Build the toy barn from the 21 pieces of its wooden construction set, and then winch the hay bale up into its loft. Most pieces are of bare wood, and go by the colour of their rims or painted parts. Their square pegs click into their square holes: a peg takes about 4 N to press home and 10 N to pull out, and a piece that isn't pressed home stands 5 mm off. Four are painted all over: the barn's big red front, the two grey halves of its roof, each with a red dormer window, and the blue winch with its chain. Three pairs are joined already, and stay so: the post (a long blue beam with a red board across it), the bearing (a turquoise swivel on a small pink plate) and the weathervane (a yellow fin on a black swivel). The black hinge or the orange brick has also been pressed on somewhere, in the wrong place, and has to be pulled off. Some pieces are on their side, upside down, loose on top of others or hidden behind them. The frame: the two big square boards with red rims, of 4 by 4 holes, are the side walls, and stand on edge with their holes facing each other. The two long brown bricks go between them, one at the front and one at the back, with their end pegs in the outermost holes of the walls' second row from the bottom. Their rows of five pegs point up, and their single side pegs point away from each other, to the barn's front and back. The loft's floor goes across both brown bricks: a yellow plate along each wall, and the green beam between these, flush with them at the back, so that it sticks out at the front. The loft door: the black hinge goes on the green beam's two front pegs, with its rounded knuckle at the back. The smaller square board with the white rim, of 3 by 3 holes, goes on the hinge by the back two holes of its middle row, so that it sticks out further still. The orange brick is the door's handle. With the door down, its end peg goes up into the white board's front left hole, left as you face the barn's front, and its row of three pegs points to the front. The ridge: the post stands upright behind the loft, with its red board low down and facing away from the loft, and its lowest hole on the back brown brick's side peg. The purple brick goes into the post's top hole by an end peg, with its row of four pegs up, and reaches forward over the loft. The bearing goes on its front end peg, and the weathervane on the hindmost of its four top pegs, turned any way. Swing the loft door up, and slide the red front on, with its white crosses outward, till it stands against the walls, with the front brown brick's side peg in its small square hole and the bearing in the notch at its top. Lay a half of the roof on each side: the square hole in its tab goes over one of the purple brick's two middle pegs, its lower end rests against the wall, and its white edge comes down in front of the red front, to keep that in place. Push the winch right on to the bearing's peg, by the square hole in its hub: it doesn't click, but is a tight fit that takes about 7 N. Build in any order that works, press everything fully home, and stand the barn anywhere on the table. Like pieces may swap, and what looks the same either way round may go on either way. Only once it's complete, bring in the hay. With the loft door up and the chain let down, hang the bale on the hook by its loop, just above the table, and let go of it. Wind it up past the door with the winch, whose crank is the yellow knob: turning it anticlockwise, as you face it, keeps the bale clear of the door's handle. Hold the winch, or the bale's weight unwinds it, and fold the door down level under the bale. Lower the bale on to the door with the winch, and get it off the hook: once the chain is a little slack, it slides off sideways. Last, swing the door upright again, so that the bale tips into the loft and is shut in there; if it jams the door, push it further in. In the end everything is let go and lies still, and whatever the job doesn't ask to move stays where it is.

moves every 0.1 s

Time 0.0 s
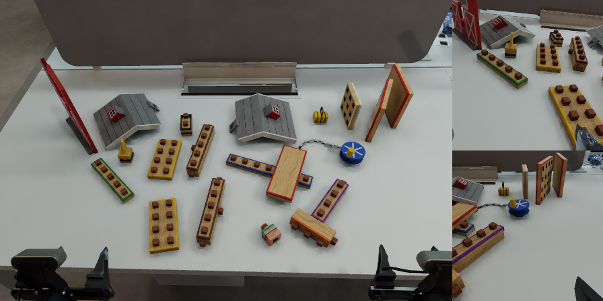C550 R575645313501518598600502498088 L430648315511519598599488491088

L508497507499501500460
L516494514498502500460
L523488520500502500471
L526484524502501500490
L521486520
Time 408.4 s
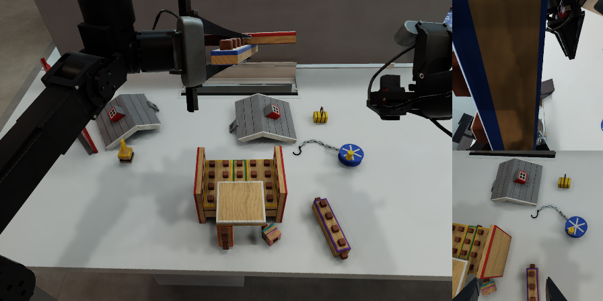C550 R556593351469571563595523520046 L507570356600505505499584446027

R485498512497506497500 L499510508487502502490
R486501510497506497500 L498514508485501502490
R480497514497508496500 L499514509482501502490
R483499510498505497500 L499509506486502501490
R484503506497506496500 L498514507484502502490
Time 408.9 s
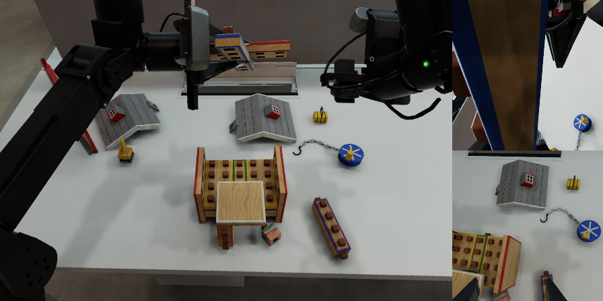C550 R545592357475575562597521514046 L507577362599510506497569428027

R479499508499508496500 L498515508482502502490
R469504509499507495500 L496519509478501502490
R470509508498508495500 L496522509476501502490
R480518508498507495500 L497525510477501501490
R488527508497506495500 L498529510478502501490
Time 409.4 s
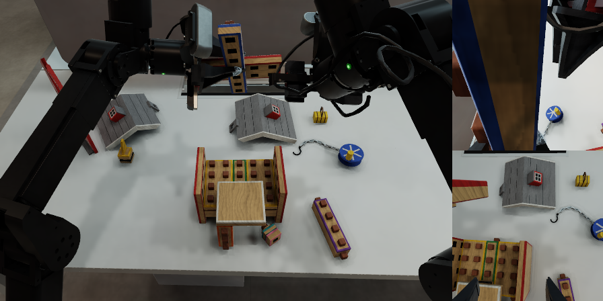C550 R530598361483579560598516507046 L505588370598516506498544410027

R496517508499504497500 L499520505484503500490
R499511509501504498500 L500520504488503500490
R497516508500503497500 L502521505491503499490
R496520507500502497500 L503528508490503499490
R498511505501502498500 L502519504493503499490
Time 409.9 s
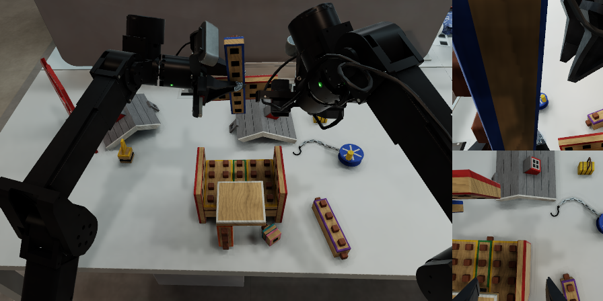C550 R527609364487582556599513504046 L506603376598521504498526404027

R500509505501502498500 L502518503494503499490
R499512505501502498500 L502519504494503498490
R498519504500502497500 L503528507493503499490
R500509503501502498500 L502520503494504499490
R500507503502502498500 L501519501494504498490
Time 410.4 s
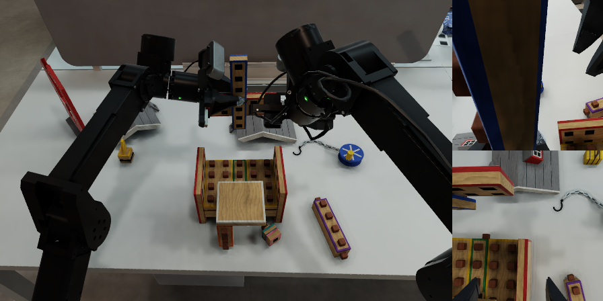C550 R526617365488584554599512503046 L507616381597523503498517401027

R500513503501502497500 L501521502494503498490
R499519502500502497500 L502528504493503498490
R501511502501502497500 L501520501494503498490
R502510502502502497500 L501519499494503498490
R501514501502502497500 L501522500494503498490
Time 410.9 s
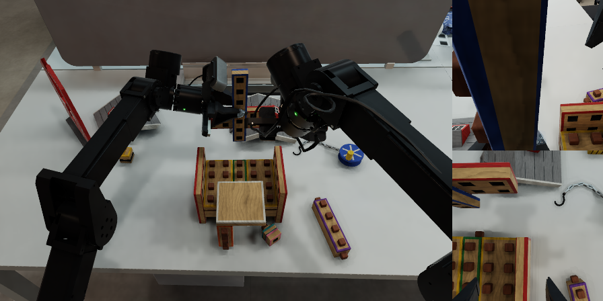C550 R524626365491585551600509502046 L508628384597525501499510400027

R500520500500502497500 L502531501492503499490
R501509501501502498500 L501522498493503498490
R502513500502502497500 L500517489494503498490
R502522498501502496500 L500515483496503497490
R501518498500502497500 L501507485497503497490
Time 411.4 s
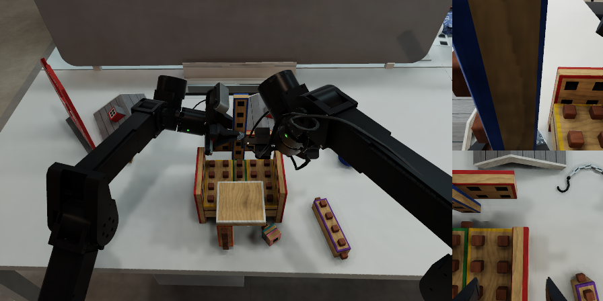C550 R523638363494587548600506502046 L507645382596528499499497400027

R502512500502502498500 L502493491500503496490
R503513500502502498500 L501485494501503496490
R503513499501502497500 L501485495501503496490
R502508500502502497500 L501487494500503497490
R502506502502502498500 L501487494500503497490
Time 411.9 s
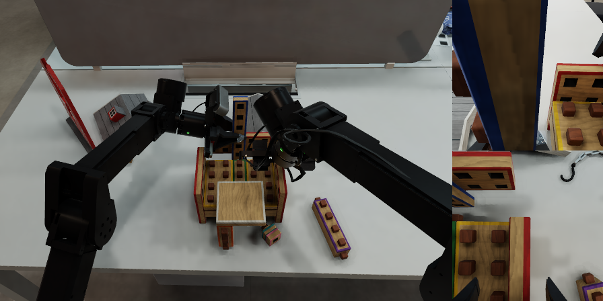C550 R523645362495588547600505501046 L507646382596527499500498400027

R503506502502502498500 L501488494500503497490
R504505503502502498500 L501489494500503497490
R504506503501501497500 L501492496500502498490
R504505504501501497500 L501496498
R504507503501502497500
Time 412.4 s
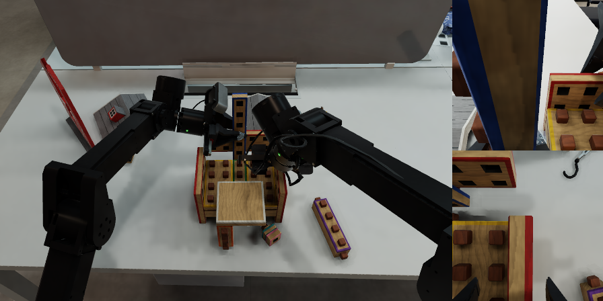C550 R523648362495588547600505501046 L507642381597525497498498400027

R505504502502502498500
R505501502502501498500
R504497503502501498500
R504495503502501498500
R504496502502501498500
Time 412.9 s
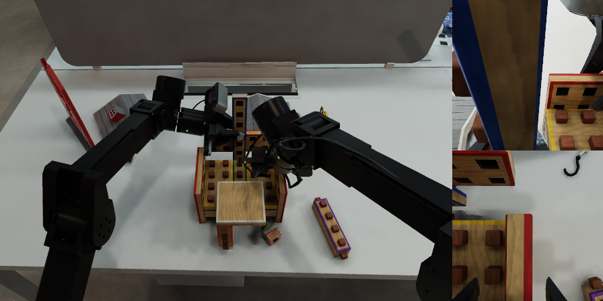C550 R523650362496588547600504500046 L507642381597525497497498400027

R504496502502501498500
R503497502
R502497501
R501497501
R500498501
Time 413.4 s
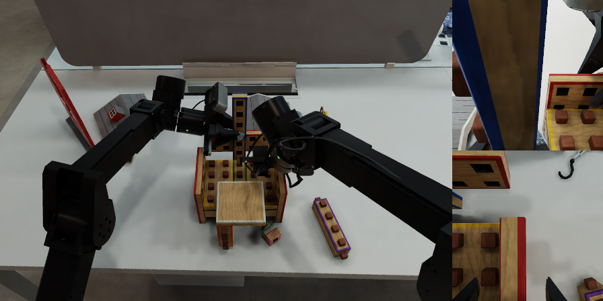C550 R524649362498588548600503500046 L507642381597525497497498400027

hold
hold
R500502503
R501505506
R500507506
R500510506
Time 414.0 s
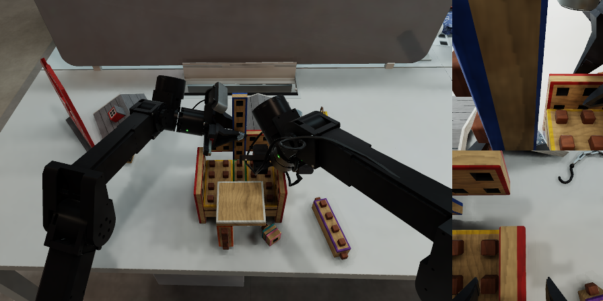C550 R524650364498587549600503499046 L507642381597525497497498400027

R500511505
R499510505500499499500
R499509505
R500508503
R500506501
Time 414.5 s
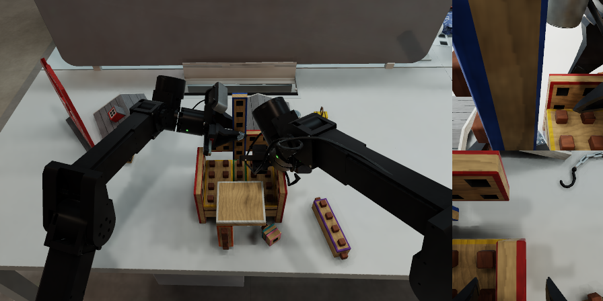C550 R524652366498587550600503500046 L507642381597525497497498400027

R500505500
R500505499
R500505499
R500505500
R500505499
R500503499
hold
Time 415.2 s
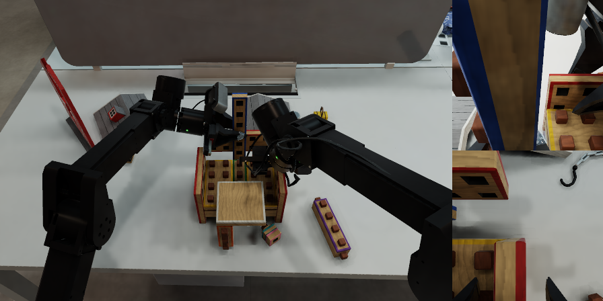C550 R524653366498587549600502500046 L507642381597525497497498400027

R500500500500500500460
R500500500500500500460
R500500500500500500470
R499500500500500501486
R498500500500500501486
R498500500500500501486
R499500500
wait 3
L499500496
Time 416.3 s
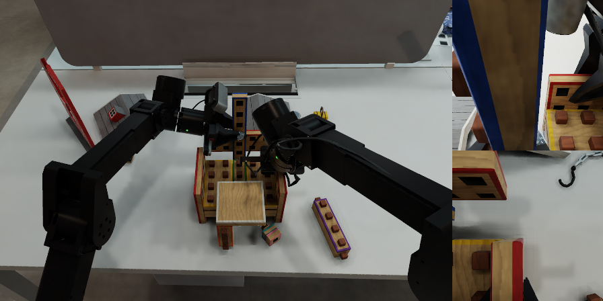C550 R524653366499587549600502500015 L507643380597525497497498400027

L499500493
L500498495
L501497497
L501498496
L500499495
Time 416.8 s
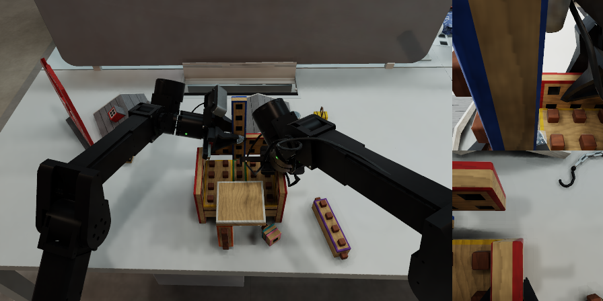C550 R524653366498587549600502500015 L507643378597525497497498400027

L500499495
L501499494
R500499501 L501500494498501500490
L501501495497501500490
L501501496
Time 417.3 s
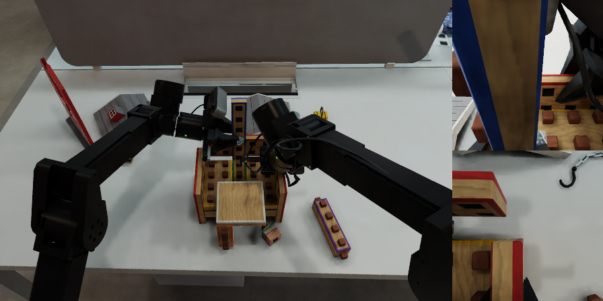C550 R524653366498587549600502500015 L507642377597524497497499400027

L501501498
hold
hold
hold
hold
R500500500 L501500501
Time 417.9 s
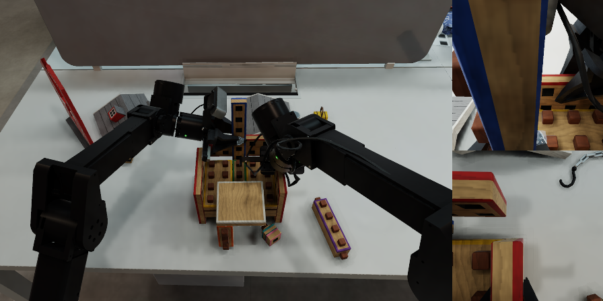C550 R524653366498587549600502500015 L507642376597524497497499400027

L501501503500500500490
L500500502
hold
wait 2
L499499501
hold
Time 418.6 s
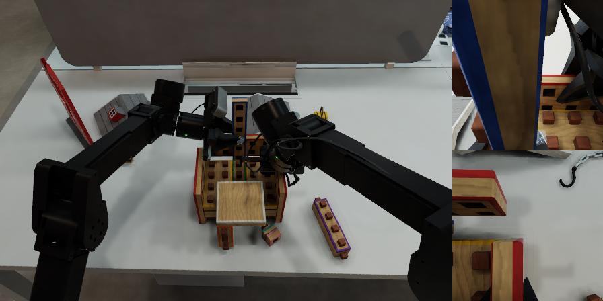C550 R524653366498587549600502500015 L507642377597525497497498400027

L499500501
L499500501
L499501501
hold
L500502501
L501502501
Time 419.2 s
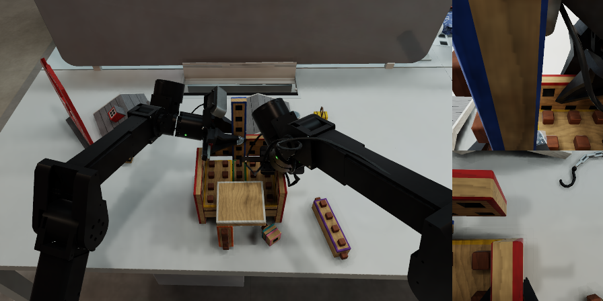C550 R524653366498587549600502500015 L507642377597524496497498400027

L501502501
L502502501
L502501501
L503501501
L503500501
L503500501
L502500499
R500500501 L500500496500499500490
L500501497
L501501498
